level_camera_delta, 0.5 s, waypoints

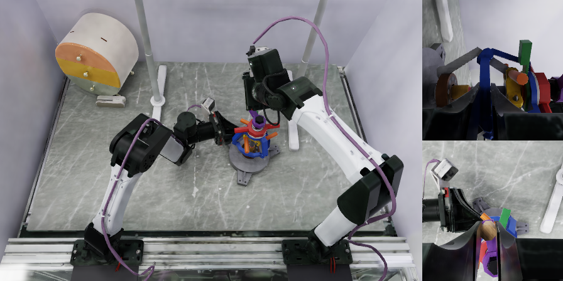R 141 700 551, -16 69 70, 97 0 23, 18. L 131 844 530, 96 -4 28, -4 -100 -2, 12. Camera 954, 3 86 51, 100 -4 0

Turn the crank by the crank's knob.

R549508510496503487482 L489503511497495500488
